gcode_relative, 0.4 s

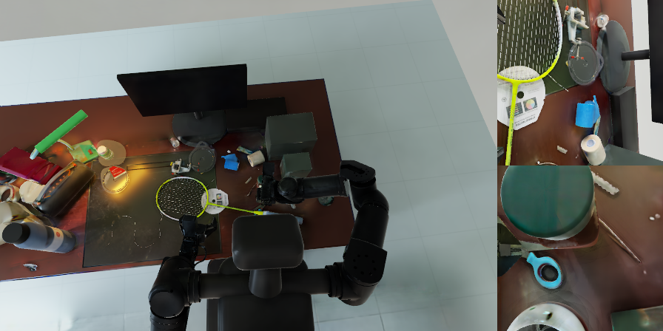R 321 -45 45, 0 0 -100, -12 -99 0, 0. L 254 221 131, 81 -13 -57, -15 -99 2, 107. Camera 28 37 1344, 33 -1 -94, -4 -100 0

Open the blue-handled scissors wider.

T1 G91 G1 X0.6 Y0.9 Z-13.8
